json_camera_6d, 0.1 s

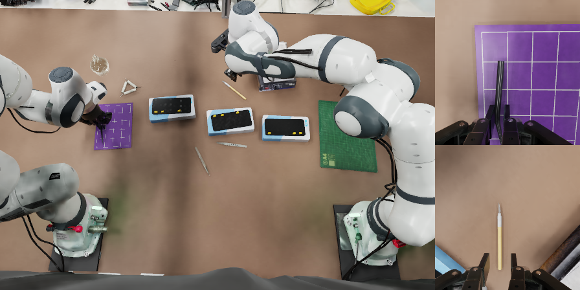R 80 -282 1199, 0 36 93, 68 -68 26, 30. L -476 -81 1203, -2 38 93, 100 -6 4, 15. Camera 1118, 0 -36 -93
{"right": {"position": [0.080, -0.282, 1.199], "rotation": [-0.732, -0.633, 0.251, 0.681, -0.683, 0.264], "gripper": 0.030}, "left": {"position": [-0.476, -0.081, 1.203], "rotation": [-0.071, -0.925, 0.374, 0.997, -0.059, 0.044], "gripper": 0.015}}

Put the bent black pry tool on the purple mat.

{"right": {"position": [0.080, -0.282, 1.199], "rotation": [-0.733, -0.632, 0.251, 0.680, -0.684, 0.264], "gripper": 0.030}, "left": {"position": [-0.477, -0.086, 1.215], "rotation": [-0.075, -0.927, 0.368, 0.997, -0.068, 0.032], "gripper": 0.000}}
